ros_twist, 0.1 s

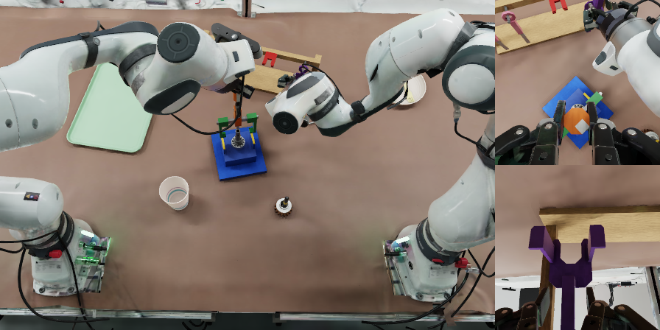R 536 -182 140, 84 -24 -49, 27 96 -2, 43. L 318 25 357, 42 -26 -87, -53 -85 -1, 22. Camera -262 6 1100, 44 -1 -90, 1 -100 2

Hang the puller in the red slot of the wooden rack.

right_twist: {linear: {x: -0.020, y: 0.005, z: 0.013}, angular: {x: 0.00, y: 0.00, z: 0.00}}
right_gripper: {position: 0.043}
left_twist: {linear: {x: 0.000, y: 0.000, z: 0.000}, angular: {x: 0.00, y: 0.00, z: 0.00}}
left_gripper: {position: 0.000}
